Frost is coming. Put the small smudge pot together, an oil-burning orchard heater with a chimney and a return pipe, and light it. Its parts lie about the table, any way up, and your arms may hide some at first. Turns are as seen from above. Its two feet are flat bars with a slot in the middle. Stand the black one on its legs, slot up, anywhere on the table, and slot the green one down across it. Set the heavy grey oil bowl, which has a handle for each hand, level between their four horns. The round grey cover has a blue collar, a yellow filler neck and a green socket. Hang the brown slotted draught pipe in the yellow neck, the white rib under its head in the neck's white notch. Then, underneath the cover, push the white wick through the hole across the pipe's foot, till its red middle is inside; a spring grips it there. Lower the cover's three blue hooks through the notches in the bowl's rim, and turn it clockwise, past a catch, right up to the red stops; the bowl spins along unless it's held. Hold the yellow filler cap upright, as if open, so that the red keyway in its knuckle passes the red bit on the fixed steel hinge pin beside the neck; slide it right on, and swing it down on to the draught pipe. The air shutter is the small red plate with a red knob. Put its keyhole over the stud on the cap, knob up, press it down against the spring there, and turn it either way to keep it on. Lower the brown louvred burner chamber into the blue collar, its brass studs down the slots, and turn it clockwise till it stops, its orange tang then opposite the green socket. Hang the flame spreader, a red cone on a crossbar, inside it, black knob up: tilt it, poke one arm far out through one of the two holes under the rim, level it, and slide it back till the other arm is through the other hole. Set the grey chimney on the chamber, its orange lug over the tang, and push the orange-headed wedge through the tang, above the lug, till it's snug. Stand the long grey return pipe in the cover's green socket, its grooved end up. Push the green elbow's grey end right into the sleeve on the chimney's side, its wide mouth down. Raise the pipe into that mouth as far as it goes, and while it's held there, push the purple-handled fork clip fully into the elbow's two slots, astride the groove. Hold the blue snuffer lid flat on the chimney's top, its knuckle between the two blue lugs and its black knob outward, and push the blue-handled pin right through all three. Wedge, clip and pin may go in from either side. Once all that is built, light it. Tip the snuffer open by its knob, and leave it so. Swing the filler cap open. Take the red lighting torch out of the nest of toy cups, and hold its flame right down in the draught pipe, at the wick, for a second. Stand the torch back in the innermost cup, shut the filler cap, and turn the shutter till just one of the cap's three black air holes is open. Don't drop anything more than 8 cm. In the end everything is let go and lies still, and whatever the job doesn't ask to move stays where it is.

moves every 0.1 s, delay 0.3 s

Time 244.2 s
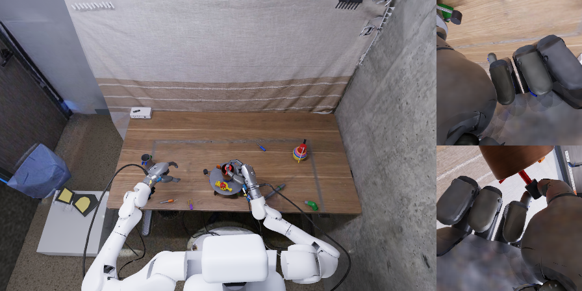C557 R506791404412518543462526411014e607789294 L437797396546589509472505596063e387759265

R501500499500501502490
R502500498499501503490
R501502497
R500502496
R499500498
hold
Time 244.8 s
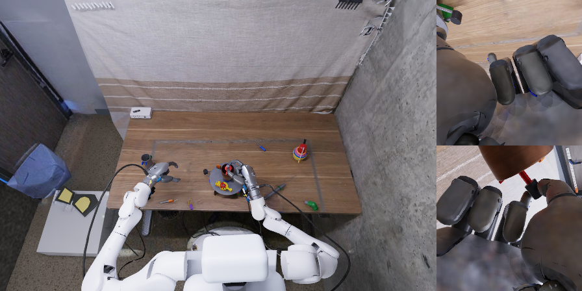C557 R506791404412517544461524411014e607789294 L437797396546589509472505596063e387759265

R499500499
R498500499
R498500499
R498501499e496504496
Re495504496
R499501500
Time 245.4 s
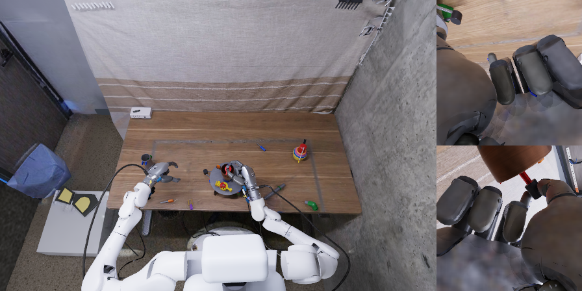C557 R506791403412516544461524411014e607789293 L437797396546589509472505596063e387759265

hold
hold
R500500500
R500500499
hold
